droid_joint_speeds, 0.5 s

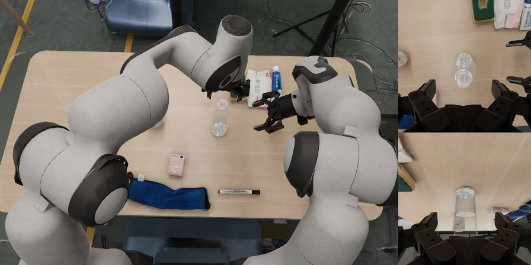R joints -5 24 -8 -119 56 111 -7, 535 -202 120, -4 77 -64, -100 -5 1, 85. L joints -3 17 -32 -104 11 119 -81, 531 -81 253, 1 0 -100, -5 -100 0, 82. Camera 13 -21 1142, 40 1 -92, 6 -100 1

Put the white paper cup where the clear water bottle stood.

[0.00, 0.00, 0.00, 0.00, 0.00, 0.00, 0.00, 0.00, 0.00, -0.06, 0.00, 0.11, -0.04, -0.16, 0.02, 0.00]
